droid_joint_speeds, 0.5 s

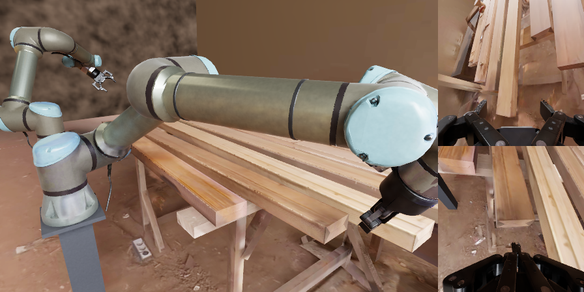R joints 23 -32 31 -68 -70 22, 496 -911 119, 19 45 -87, 98 -9 17, 0. L joints 149 -53 70 -107 -139 -26, 425 890 209, 64 -40 -66, -75 -11 -66, 88. Camera -16 -1124 463, 52 78 -34, 83 -56 0

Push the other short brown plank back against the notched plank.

[0.02, -0.09, 0.27, -0.18, 0.01, 0.02, 1.00, 0.00, 0.00, 0.00, 0.00, 0.00, 0.00, 0.00]
